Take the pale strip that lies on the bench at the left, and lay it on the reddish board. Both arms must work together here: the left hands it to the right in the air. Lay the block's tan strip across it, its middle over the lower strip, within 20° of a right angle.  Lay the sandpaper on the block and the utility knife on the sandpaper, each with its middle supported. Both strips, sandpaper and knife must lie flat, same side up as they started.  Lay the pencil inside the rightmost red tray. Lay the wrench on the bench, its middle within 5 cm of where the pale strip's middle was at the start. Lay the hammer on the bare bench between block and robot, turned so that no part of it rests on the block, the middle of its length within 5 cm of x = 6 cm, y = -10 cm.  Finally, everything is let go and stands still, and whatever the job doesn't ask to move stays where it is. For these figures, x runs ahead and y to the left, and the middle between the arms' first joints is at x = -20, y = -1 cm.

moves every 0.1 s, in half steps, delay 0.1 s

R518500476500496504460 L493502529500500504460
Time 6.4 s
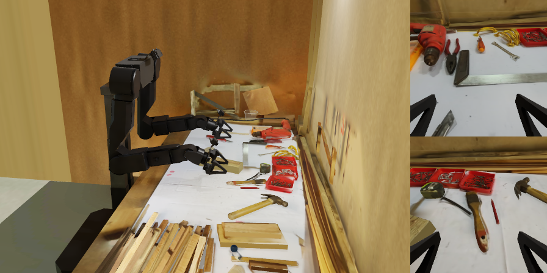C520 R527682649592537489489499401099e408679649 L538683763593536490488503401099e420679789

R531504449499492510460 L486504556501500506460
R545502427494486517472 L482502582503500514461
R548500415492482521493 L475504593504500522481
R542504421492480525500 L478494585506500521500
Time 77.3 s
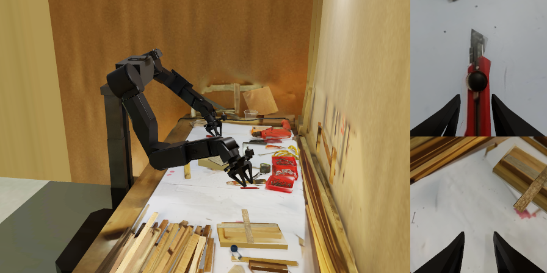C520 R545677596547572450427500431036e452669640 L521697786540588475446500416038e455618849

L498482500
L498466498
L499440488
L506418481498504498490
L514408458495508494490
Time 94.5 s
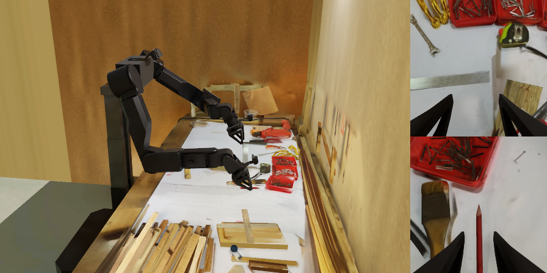C520 R553701636560580498496500400014e445671637 L549674707547588491482499402057e506632780

R500498496500500500477
R500498496500500500494
R502498498500500498494
R502498498500500498494
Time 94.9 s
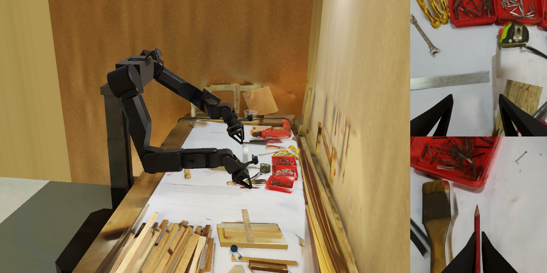C520 R553701636561579498496500400006e445671637 L549674707547588491482499402057e506632780

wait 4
R500482500
R500464500
R512438501500498498494
R526414501499496494494
R551412503499492492494
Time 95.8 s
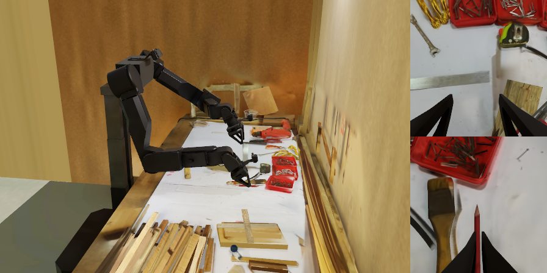C520 R551698637556583499498500400006e448669637 L549674707547588491482499402057e506632780

R575408504499488488494
R583436508499488492494
R577470510500488500494
R576494512500486502494
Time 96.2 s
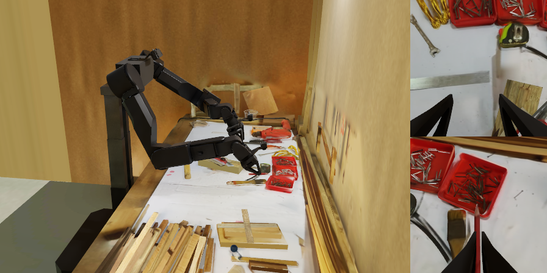C520 R565686639560580504507499400006e459663635 L549674707547588491482499402057e506632780

R580494512500486500494
R576504512502488502494
R567512511502492502494
R545512507
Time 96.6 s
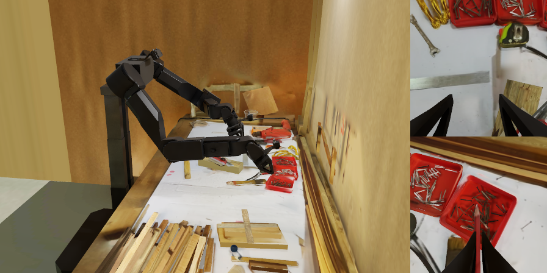C520 R579687641561579509516500401006e470655634 L549674707547588491482499402057e506632780

R529520511
R526520515
R524518516
R521508512
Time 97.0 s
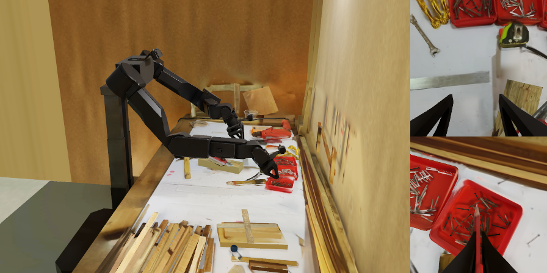C520 R582693641559580509516500401006e475650635 L549674707547588491482499402057e506632780

R517498508
R515496511
R513496513
R513498513
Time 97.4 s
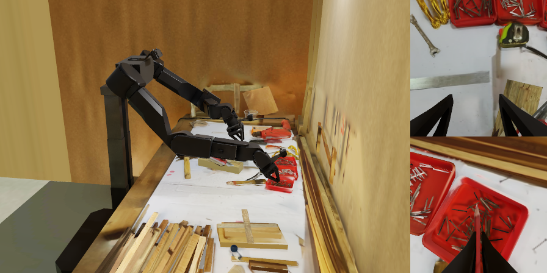C520 R583696641559580509515500401006e477649635 L549674707547588491482499402057e506632780

R513494511
R513494509
R515492509
R513490511
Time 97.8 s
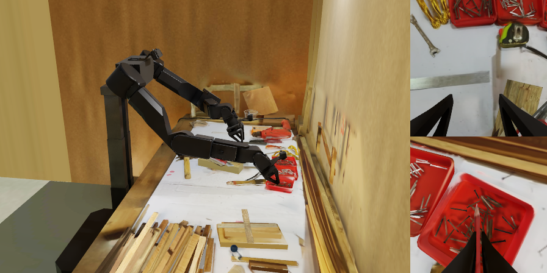C520 R583698641559580509515500401006e477649635 L549674707547588491482499402057e506632780

R511490511
R509490511
R509490511
R509490511
R509490511
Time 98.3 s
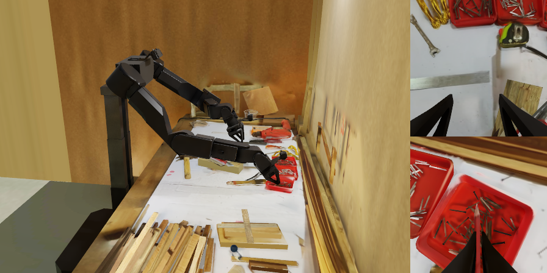C520 R583698642559580509516500401006e478648636 L549674707547588491482499402057e506632780

R509490509
R507490505
R506490499
R504494500
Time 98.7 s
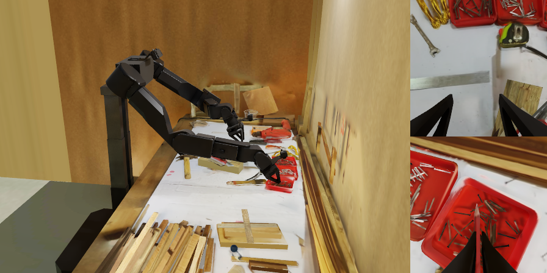C520 R584697643559580510516500401006e478648636 L549674707547588491482499402057e506632780

R502496500
hold
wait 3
R500498500500498500517
R500500500500498500517
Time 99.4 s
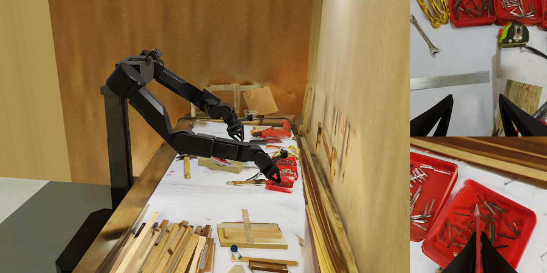C520 R584697643559580510517500401014e478648636 L549674707547588491482499402057e506632780

R502498498500500500514
R502498498
hold
hold
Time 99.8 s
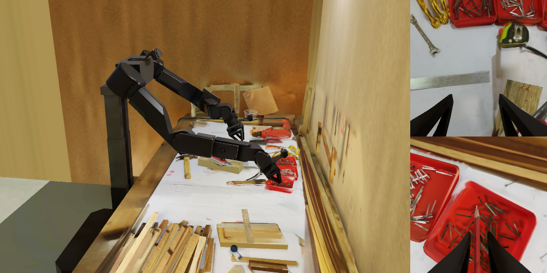C520 R585697643559580510517500401021e479648636 L549674707547588491482499402057e506632780

hold
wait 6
R500472498 L524508516500494500487
R500448498 L548514533500488500487
R498420502501500494500 L561524550500472502493
